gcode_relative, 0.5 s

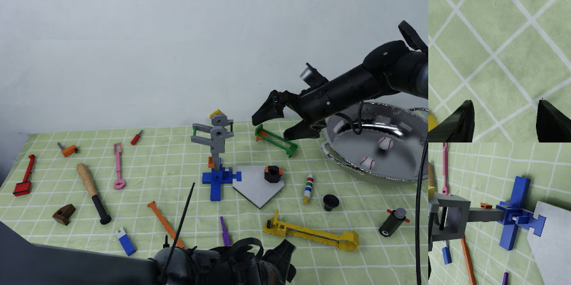R 432 -92 170, 18 72 -67, 22 -70 -68, 100. L 169 -60 35, 26 -32 -91, -65 64 -41, 41. Camera 13 14 547, 71 4 -70, 0 -100 -7

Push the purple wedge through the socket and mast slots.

T1 G91 G1 X0.0 Y0.0 Z0.0 A0.0 B0.0 C0.0 S100.4
T2 G91 G1 X17.4 Y34.0 Z6.2 A15.4 B-8.2 C-11.5 S42.4
